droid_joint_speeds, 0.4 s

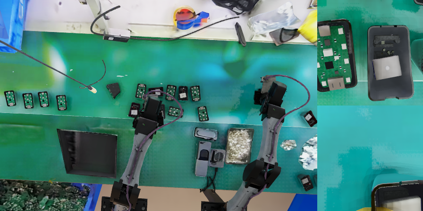R joints -15 138 117 -42 -1 -16, 556 -375 52, 45 -11 -89, -1 -99 12, 2. L joints -14 115 99 -61 2 -19, 422 115 112, 21 -10 -97, 6 -99 11, 12. Camera 374 98 1489, 7 0 -100, 5 -100 1

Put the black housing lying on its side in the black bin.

[0.00, 0.00, 0.01, -0.02, 0.01, -0.01, 0.72, -0.01, 0.02, -0.18, 0.19, 0.00, -0.01, 0.87]
